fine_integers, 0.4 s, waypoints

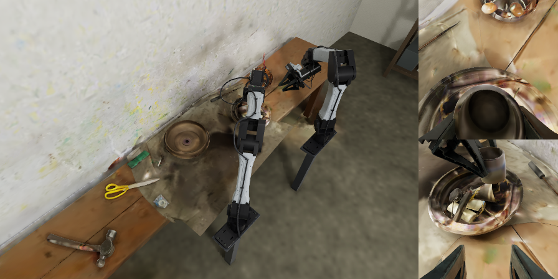R 283 -344 147, 40 79 -46, 88 -47 -3, 37. L 358 -200 129, 39 -54 -74, -80 -60 2, 45. Camera -227 701 1182, 42 -42 -80, -71 -70 0
28268,-34356,14695,-19724,-11634,-11781,3743,35772,-19981,12910,23834,-11775,9036,4456

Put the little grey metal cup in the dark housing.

28956,-34600,15956,-19389,-11417,-12584,3644,35199,-22705,6937,24309,-13107,7557,3978
